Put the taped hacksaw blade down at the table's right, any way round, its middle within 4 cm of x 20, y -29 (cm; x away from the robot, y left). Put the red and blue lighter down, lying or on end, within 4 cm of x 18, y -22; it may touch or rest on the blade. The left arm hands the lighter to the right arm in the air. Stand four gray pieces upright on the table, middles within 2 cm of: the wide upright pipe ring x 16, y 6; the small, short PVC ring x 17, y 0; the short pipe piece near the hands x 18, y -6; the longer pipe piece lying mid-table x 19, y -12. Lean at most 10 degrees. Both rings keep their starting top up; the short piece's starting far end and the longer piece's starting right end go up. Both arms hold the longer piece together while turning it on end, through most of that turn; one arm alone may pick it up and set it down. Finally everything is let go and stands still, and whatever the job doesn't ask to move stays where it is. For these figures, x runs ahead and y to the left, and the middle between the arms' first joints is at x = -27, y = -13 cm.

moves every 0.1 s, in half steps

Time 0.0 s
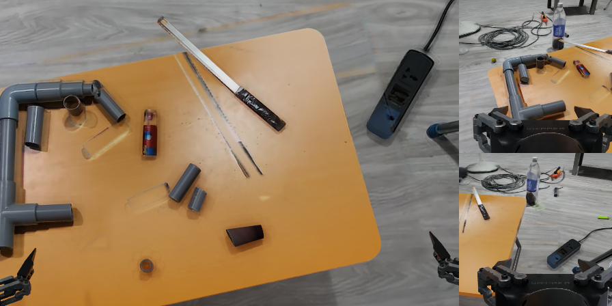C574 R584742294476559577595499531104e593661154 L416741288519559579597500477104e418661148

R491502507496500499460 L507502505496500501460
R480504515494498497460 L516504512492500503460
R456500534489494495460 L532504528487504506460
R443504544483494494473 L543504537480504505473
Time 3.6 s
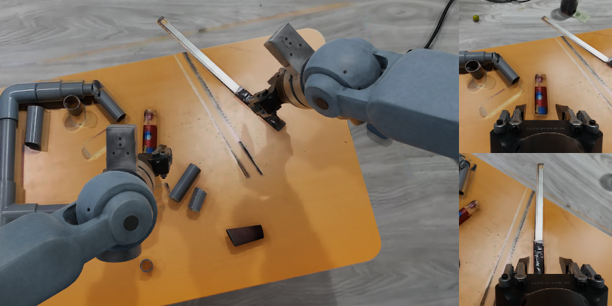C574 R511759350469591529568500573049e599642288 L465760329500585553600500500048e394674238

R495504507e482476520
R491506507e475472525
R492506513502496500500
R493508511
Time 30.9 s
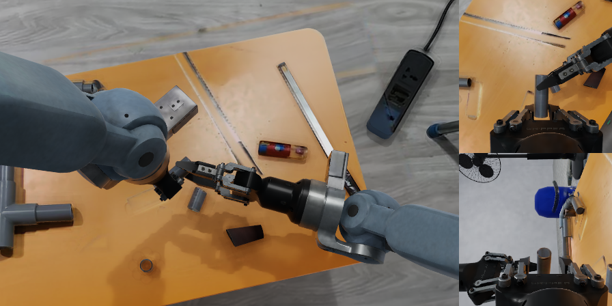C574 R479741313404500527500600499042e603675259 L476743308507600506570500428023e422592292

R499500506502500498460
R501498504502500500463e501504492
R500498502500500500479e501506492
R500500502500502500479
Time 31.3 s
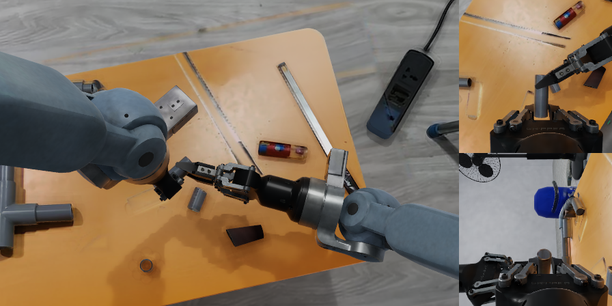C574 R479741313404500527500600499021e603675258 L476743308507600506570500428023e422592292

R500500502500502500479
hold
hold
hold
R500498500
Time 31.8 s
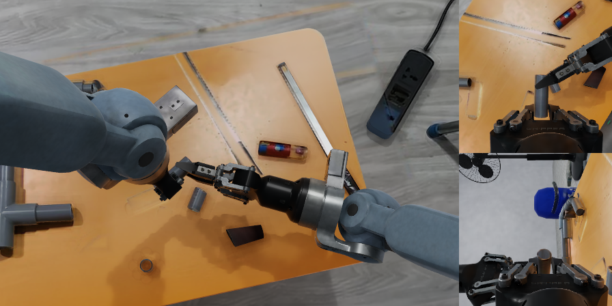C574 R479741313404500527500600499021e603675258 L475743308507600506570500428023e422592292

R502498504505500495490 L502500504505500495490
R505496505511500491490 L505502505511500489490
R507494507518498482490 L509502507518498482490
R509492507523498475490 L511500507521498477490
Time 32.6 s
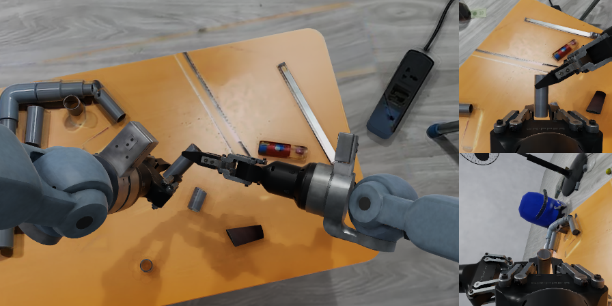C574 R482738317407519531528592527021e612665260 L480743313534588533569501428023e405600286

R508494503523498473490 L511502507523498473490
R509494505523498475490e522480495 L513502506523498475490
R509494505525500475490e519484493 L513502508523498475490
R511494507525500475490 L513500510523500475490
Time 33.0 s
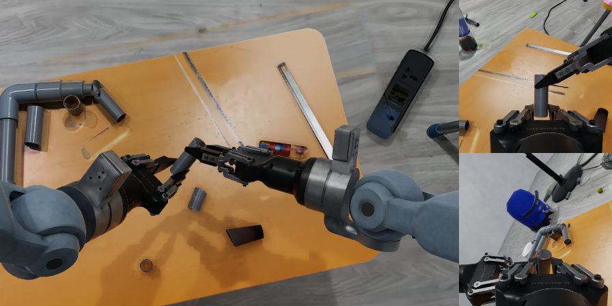C574 R484737319411530535544579543021e616661260 L482742316548573548570501429023e398611282

R509496505523500475490 L513500510523500473490
R511496507523500473490 L513500510525500473490
R511498505523500473490 L513502510525500475490e467582464
R513496506525500473490 L516500512525500475490e464586454
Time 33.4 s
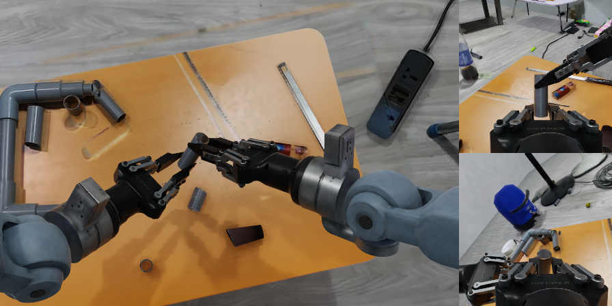C574 R485735321417538541556563554022e618657261 L485742318559556558570501428023e394622278

R513496508525500473490 L516498514525498473490
R513496508525500475490 L516498514523500473490
R513498508525500475490e504498498 L516500514523500475490e488586457
R513498508523500473490e502500498 L516500514525500475490e466610410
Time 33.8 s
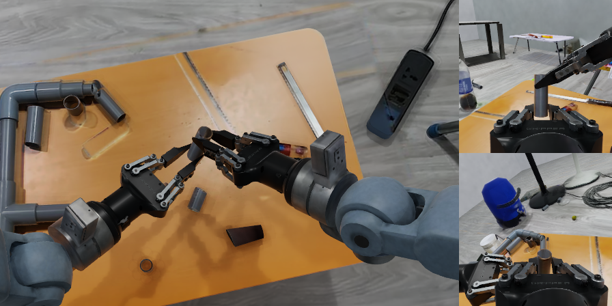C574 R487734323426545550566538565022e619655262 L488741322569530567570500428023e391641268

R511500507523500473490 L514498512525500473490
R509498507523500475490 L512496513523498475490
R507500505514500484490 L505498507514498484490e494590392
R504500503510500487490 L505498505512498484490e509584394
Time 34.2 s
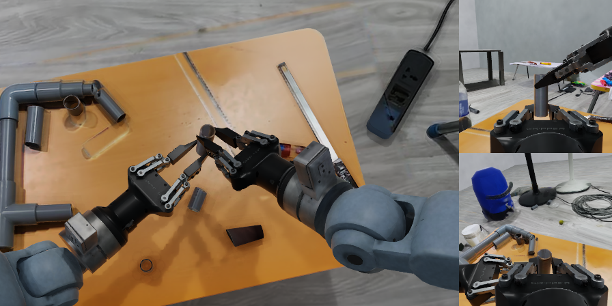C574 R489734324432549555570521568021e618655263 L491740324572512569569500428023e387661248

R507498507514500484490 L506496511516498484490
R507500505516498482490 L507498509516498482490
R504502503509498489490 L502498504509498489490
R502502502509500491490 L499498504509496489490e554562416
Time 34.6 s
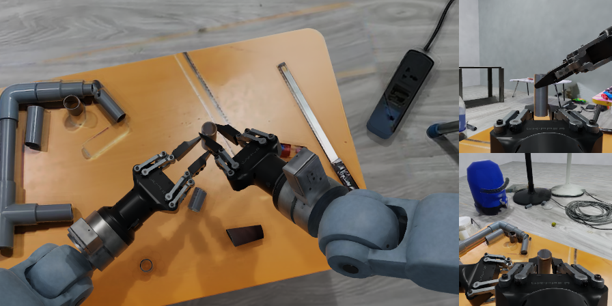C574 R490733325437549560572506569021e617655264 L493739326572497569569500428023e395679226

R505500505513500488490 L503496508513498488490e584578402
R504504501507500491490 L500500502507496491490
R500504500 L496500499
L496496501
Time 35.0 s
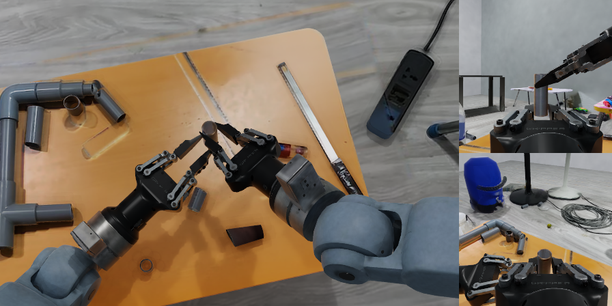C574 R490733325439549562572501569022e617655265 L493740326571491570570500429023e404687215

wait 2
R502502502
R504502501
R504502501
R504502501
R504502501
R504504501
R504504501
R504504501 L500500500500500500526
R504504501 L500500500500500500526
L500502500500500500523
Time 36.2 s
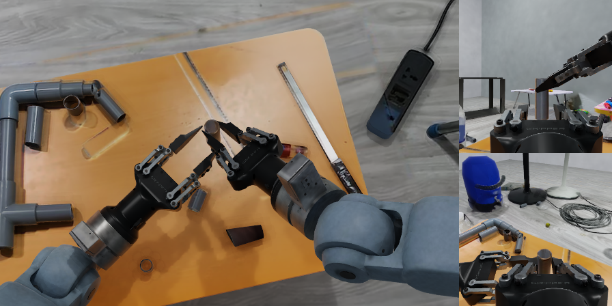C574 R491733326440550563572500569022e617655265 L493738326571490570570500429045e404687215

R496498497 L500508500498500500507
R494496497 L500508500
R496496497 L500508500
R496498497 L500508500
R496498499 L500508500
R496498499 L495510495
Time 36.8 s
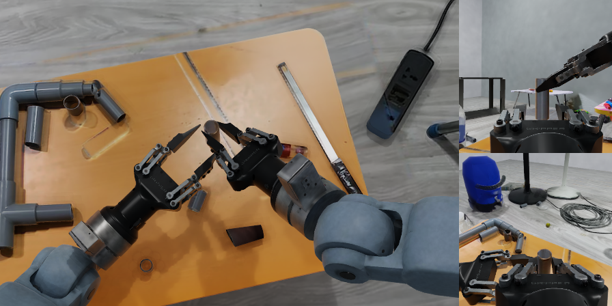C574 R491733326440550563572500569022e617655265 L493738326571490570570500429048e404687214

R496498499 L491508489
L477510479
L470508470496500502500
R500508502 L467510466491496507500
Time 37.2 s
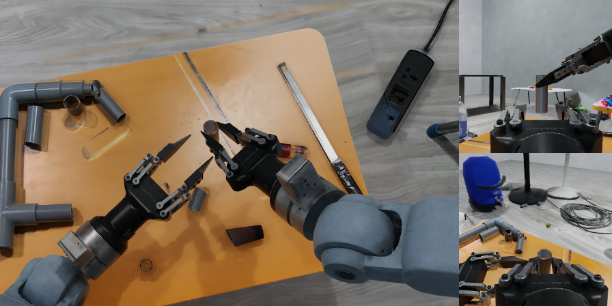C574 R491733326440550563572500569022e617655265 L489740323571491570570499429048e403686210

R502518504 L471510463485496510500e474476441
R509542509 L482508466478494515500e473472435
R514560514 L486508472474492517500
R518574516 L491498475474490517500
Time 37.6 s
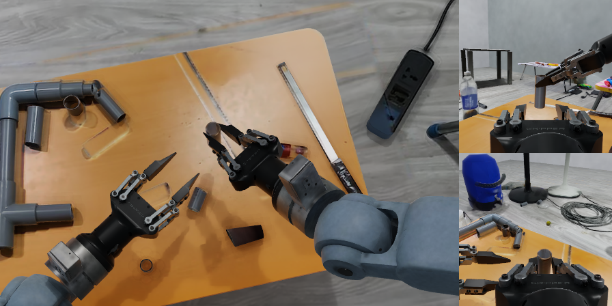C574 R492741328439549562572500570022e615658265 L483744316566514574575496433048e396680199

R518576518 L495500474472490518500
R513550510e490524487 L502496482483496510500
R511542507e492522485 L500496484483496510500
R507546505 L491510481474492517500
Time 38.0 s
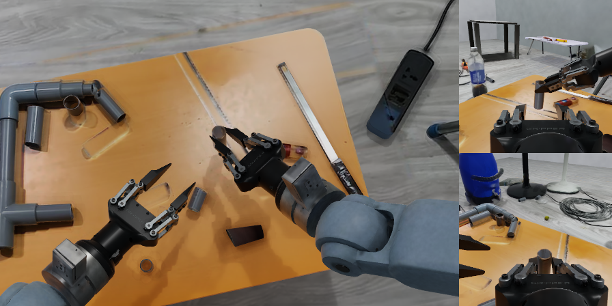C574 R493752329439549562572500570022e612662264 L481745313560533573579494438048e390673195

R506546503 L492504471470492520500
R506534503 L492502467470492520500
R502518502 L486504457470490520500
R500510500 L484504452472490520500e493486481
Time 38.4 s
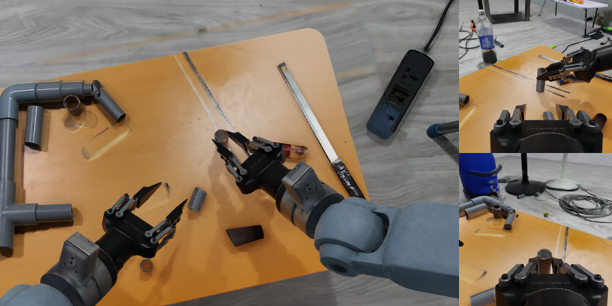C574 R494757330440550563572500569022e610665263 L478748305548557567584494446048e386668194

R500504498500498500527 L483506446470492518500
R500502498500498500527 L479508446470490518500
R502502500500500500524 L477510447472490520500
R502500502500500500508 L478514442470492520500
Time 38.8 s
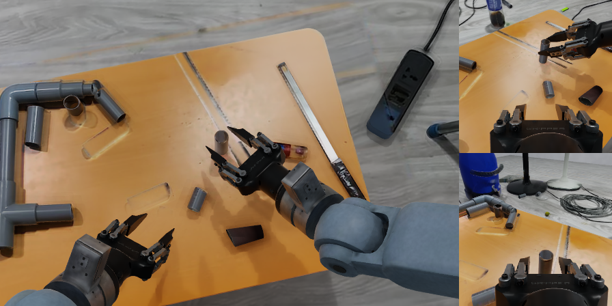C574 R494758330439550562572500570047e610665263 L472751293533577554588495453048e386667191

L478520440470492520500
L476524443472490520500e488500536
L489516463483494510500e474488550
R508496497 L486516472487500512500
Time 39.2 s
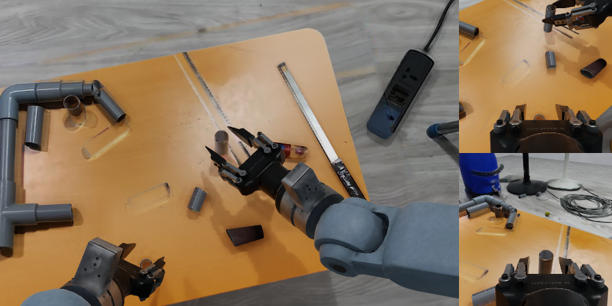C574 R494758330439550562572500570048e610665263 L468756284521588542591497459048e385667196

R511494493 L483526462482496514500
R518484480498502500500 L487524465485496512500e484492550
R522476471 L490514483491498507500
R518476465490504499500 L493508491495500505500
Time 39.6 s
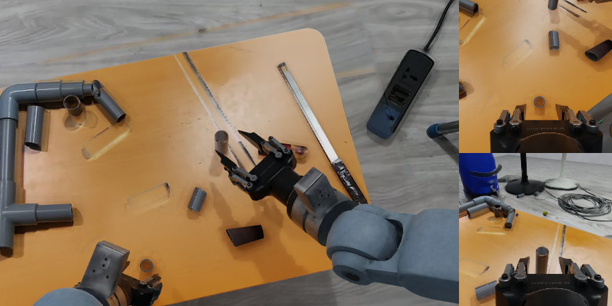C574 R498755327440550562572500569048e614662261 L466759278515593534592499462048e383667203

R512478466483508496500 L496504499
R495474476477514497500e513496488 Le484482534
R486476484471516496500e499506494 Le479478541
R480480482467518496500 L494502503
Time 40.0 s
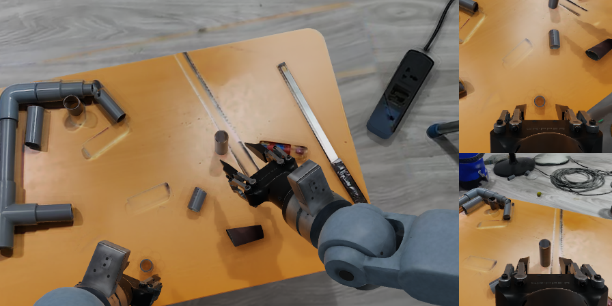C574 R500753321450566557580510559048e616661260 L466759278514593534592500462048e380664209

R478482485469518496500
R476484487469518496500 L498502498e489484526
R478486489469518494500 L498502498e486480534
R477488491469518494500 L496500502
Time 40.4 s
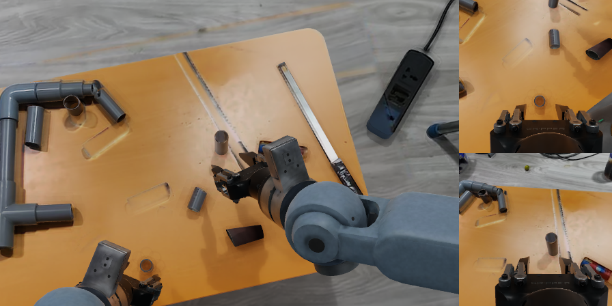C574 R497751317461581545588518543048e611664264 L466760278514593533592500462048e379662213

R479490491469518496500
R481494492469518494500
R485496494469518492500e456522520 Le489484528
R483494494471518494500e454520520 Le488480534
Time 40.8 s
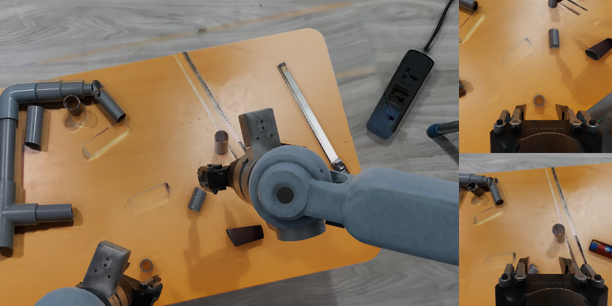C574 R493751314470591529594522526048e602668268 L466760278514593533592500462048e378661215

R485498494469520494500
R487504494469520494500
R488504500469520494500
R494510497469520492500 Le494488519
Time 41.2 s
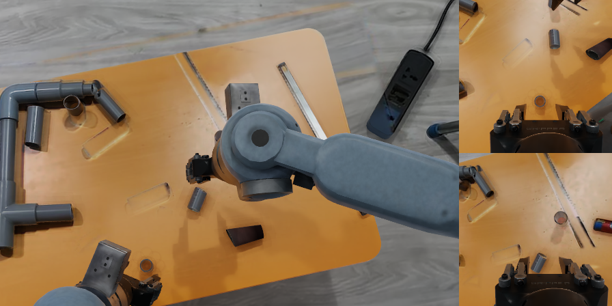C574 R490751311477597509597522507048e593670273 L466760278514593533592500462048e377660218

R492512501469520492500e455486540 Le493484525
R494516499467520492500e455480544
R501518504468520490500
R498520502468520490500
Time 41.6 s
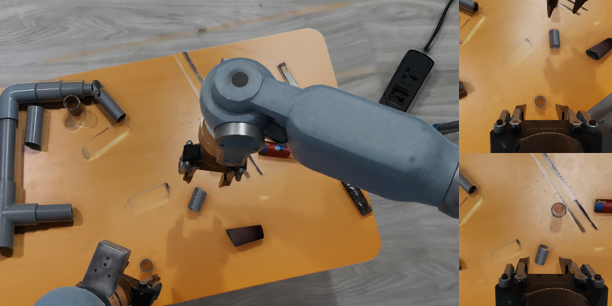C574 R488754309482598488598516489048e583668280 L466760278514593533592500461048e377658221

R496520501468520490500
R496518501471520492500e455488526 Le494488519
R498516500473518493500e462488521 Le495486521
R503514506481514492500
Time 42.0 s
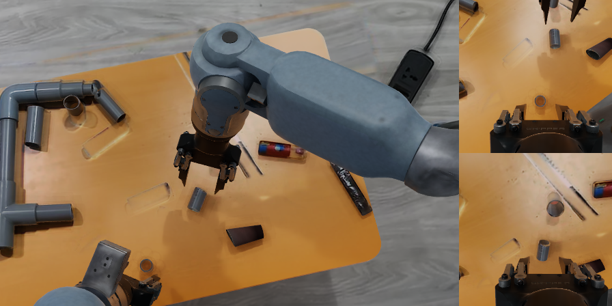C574 R487757308484594470596508474048e574667284 L465760278514593533592500462048e376657223

R500512500481512494500
R496512497477514495500
R498508500485510496500
R501506504492506497500 Le496490515
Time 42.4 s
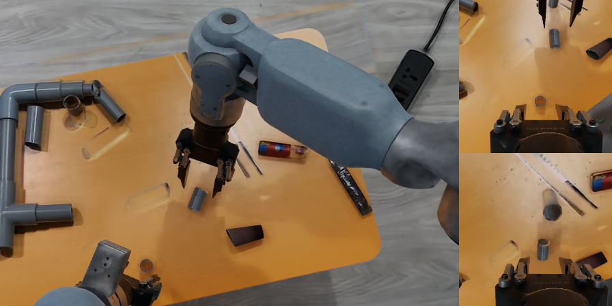C574 R486759307485591460594502467048e568668285 L465760278514593533592500461048e376657224

R500504500492504499500 Le496488519
R498502500496504499500e487510494
hold
R498500496
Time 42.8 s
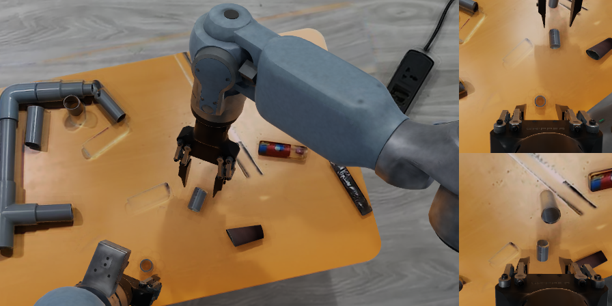C574 R486759308485589458594500465048e566669284 L465760278514593533592500461048e376655226

hold
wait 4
R498508498500498500500
R498514496500496500500
R497528494498496500500
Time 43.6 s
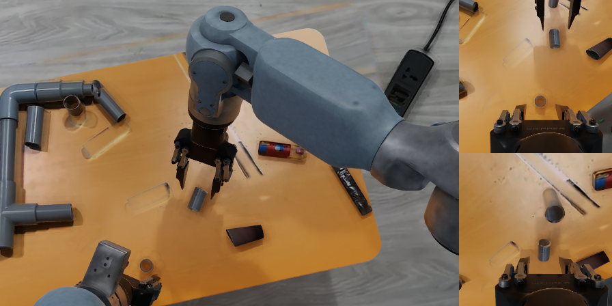C574 R485761307485589458594500467048e565669284 L465760278514593533592500461048e376655226

R499536496498496500500
R502536498
R504530499
R504520499
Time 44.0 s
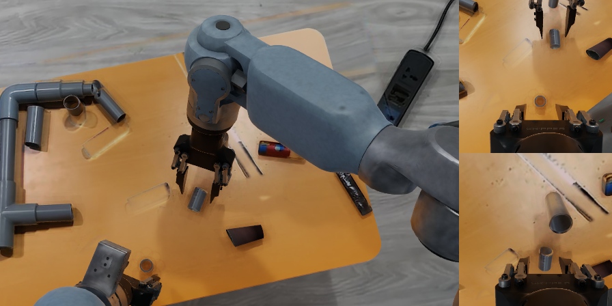C574 R485767306486589457595500468048e562670283 L465760278514593533592500461048e376655226

R504512499
R502506502500500500460
R502504502500500500460e497508494
R502502500500500500463e497508494
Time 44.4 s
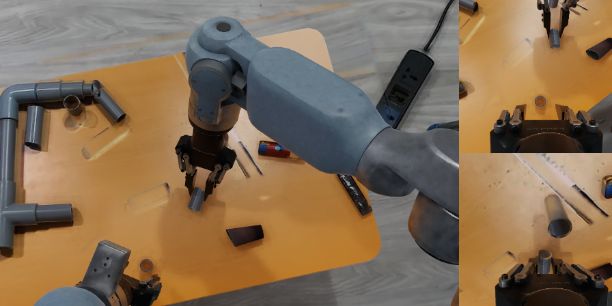C574 R485768307486589457595500468022e561671283 L465760278514593533592500461048e376655226

R500500498500500500479
R500502500500498500479
R500502500500500500479
R502486500
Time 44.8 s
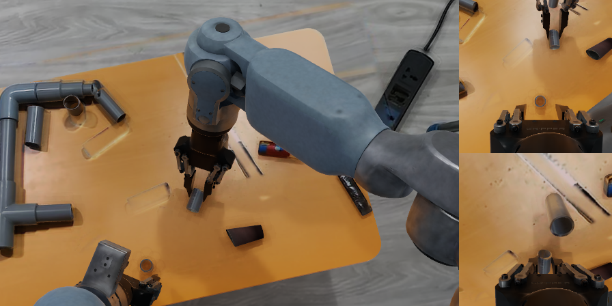C574 R485768306486589457595500468022e561672283 L465760278514593533592500461048e376655226

R502470502
R500458502
R499456504
R499474504
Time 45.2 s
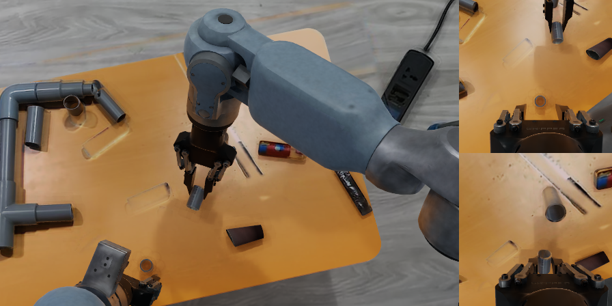C574 R485761306486589457595499468022e564670283 L465760278514593533592500461048e376655226

R499490504
hold
hold
R500498502504498499490
R501496504508496501490
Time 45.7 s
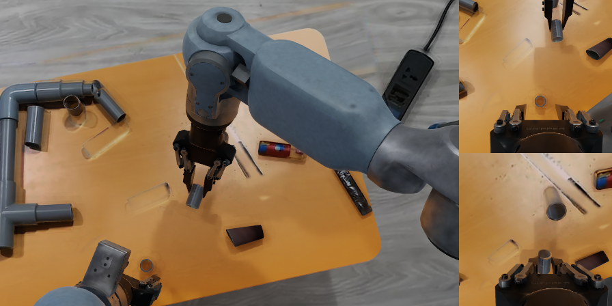C574 R485760306486590458595500468022e565670283 L465760278514593533592500461048e376655226

R499492508518494502490
R499488510526490501490
R495484505533486502490
R492484503535486504490
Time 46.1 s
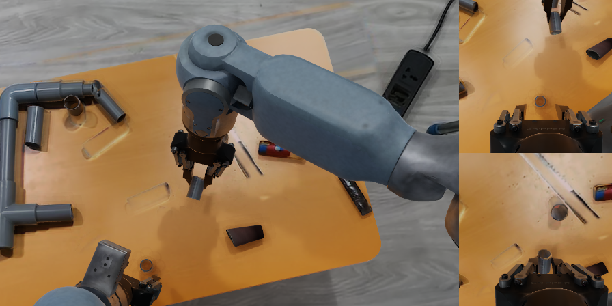C574 R486758310488597477597506475022e572669283 L465760278514593533592500461048e376655226

R494484503535486504490e543478507
R492484503534486502490e538470513
R495484511536484501490
R493488509534484502490
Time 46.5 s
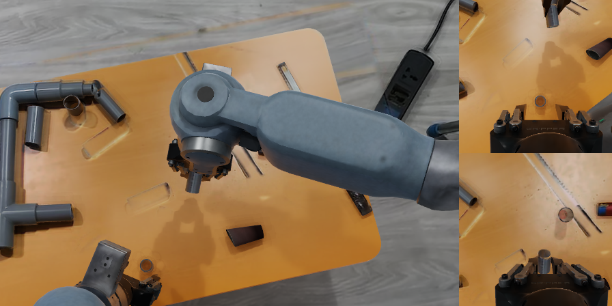C574 R485755313488599502598512487022e579666284 L465760278514593533592500461048e376655226

R495494509534486502490
R491498509534486502490e517486504
R493502509533486502490e515486504
R494498515534484502490
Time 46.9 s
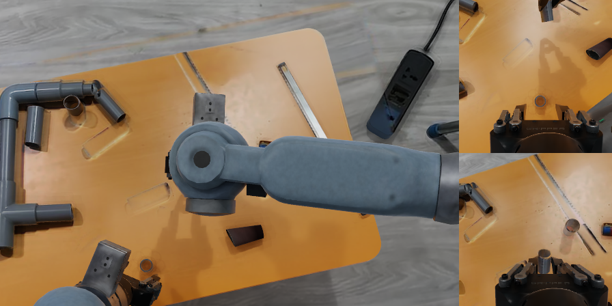C574 R483755316486596526599515500022e582664284 L465760278514593533592500461048e376655226

R496500515534486502490
R495502509534486502490
R497504506534486500490
R497504508532486500490
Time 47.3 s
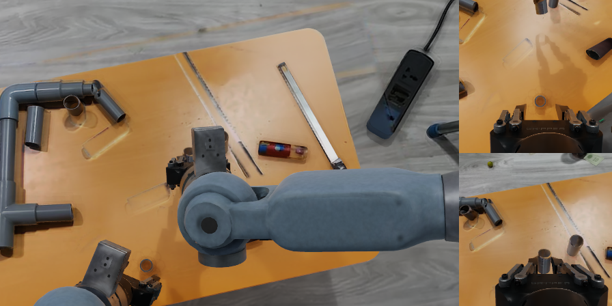C574 R482754321482585549598514513022e584665282 L465760278514593533592500461048e376655226

R495504509533486502490
R497506510534488500490
R499512506532488500490
R499514508532486500490e501526476
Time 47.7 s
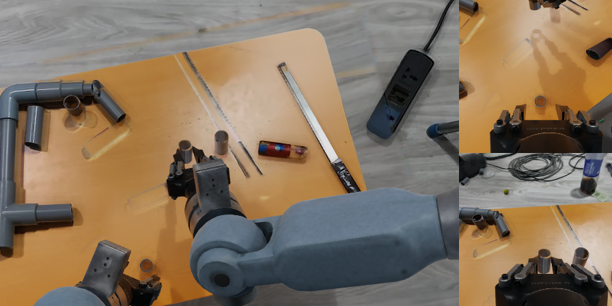C574 R480753324475569567596510525022e584667281 L465760278514593533592500461048e376655226

R503520510534488500490e502530471
R507526505532490500490
R504530503530488498490
R503530506528490498490
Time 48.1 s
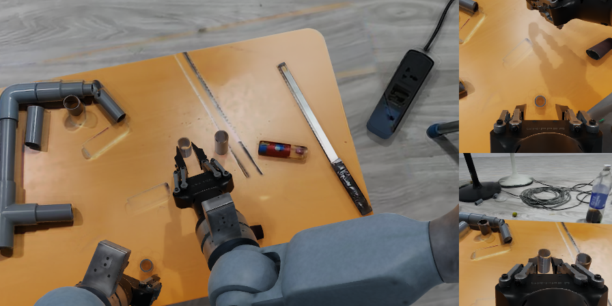C574 R480756326468551580594504535022e583672276 L465760278514593533592500461048e376655226

R504536503520494497490
R504540501512496498490e490528473
R504534503506498499490e497524474
R506532501
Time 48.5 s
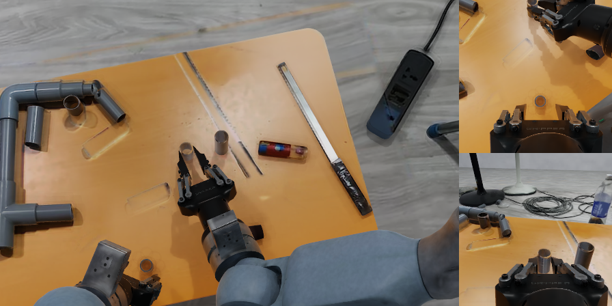C574 R481763326466545583593501538022e581677272 L465760278514593533592500461048e376655226

R502516502
R500508502
R500504502500500498526
R500504500500500498526
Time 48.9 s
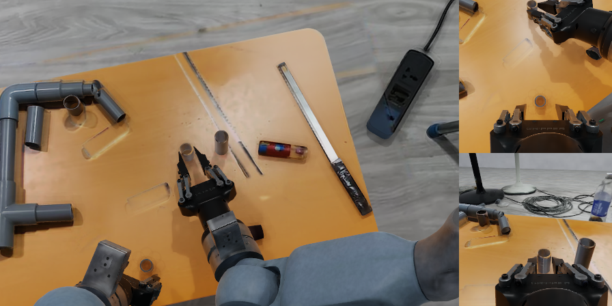C574 R481764326466545583593500537032e580678271 L465760278514593533592500461048e376655226

R500502500500500500523
R502502502500500500508
hold
hold
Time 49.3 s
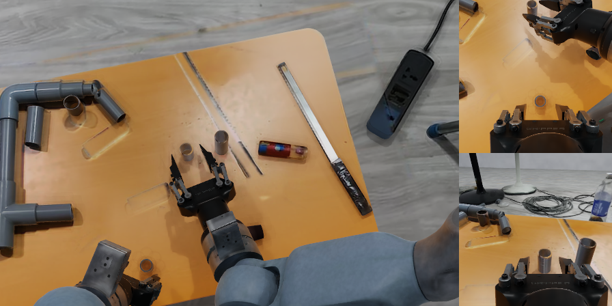C574 R480764326466545583593501537048e580678271 L465760278514593533592500461048e376655226

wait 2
R503496496
R505490489
R507472477
R510460468e537492491
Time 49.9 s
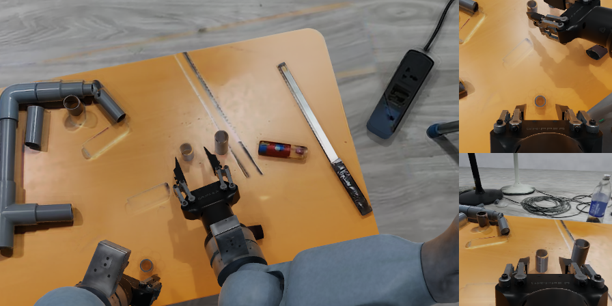C574 R483761324467545583593500537048e583676272 L465760278514593533592500461048e376655226

R510438466496494499500e552480495
R510424468494490499500
R520414479494488499500
R530418482492486497500
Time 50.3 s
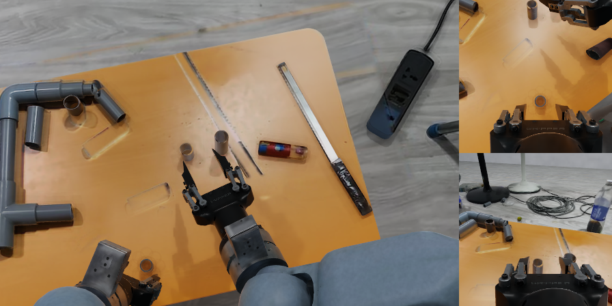C574 R488748319463550579590499543048e596669272 L465760278514593533592500461048e376655226

R548444482492486497500
R557464485492486497500e585446475
R558484484494488497500e576458466
R559484490494492499500
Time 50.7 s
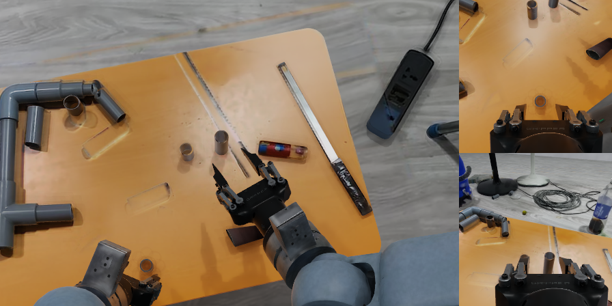C574 R499742316458555572586500551048e612658268 L465760278514593533592500461048e376655226

R563488488494490497500
R567490489496490497500
R537494491498494498500
R529494494498496498500
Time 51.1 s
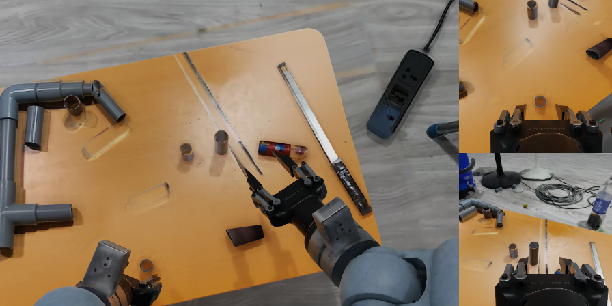C574 R510740315455558568583500555048e622649263 L465760278514593533592500461048e376655226

R531492492496494499500
R540496495496494497500e536472467
R528494494498494498500e528480470
R524494495
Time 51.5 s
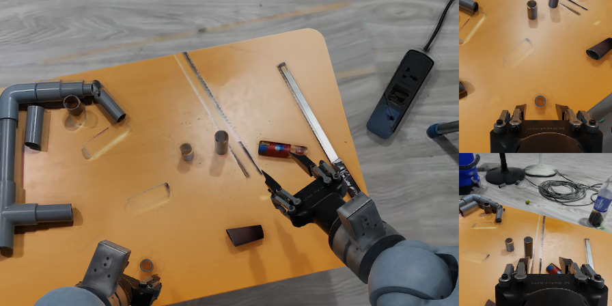C574 R517739314453560565581500558048e627643258 L465760278514593533592500461048e376655226

R517498494498498498500
R514498496
R512496498498496500500
R514498496
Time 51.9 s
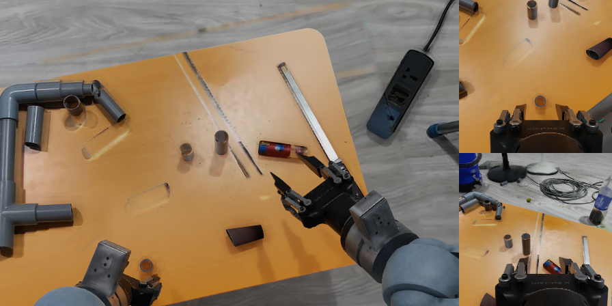C574 R520739313452561564580500560048e630641256 L465760278514593533592500461048e376655226

R516498498
R510498497500498498500
R504496498
R498496498
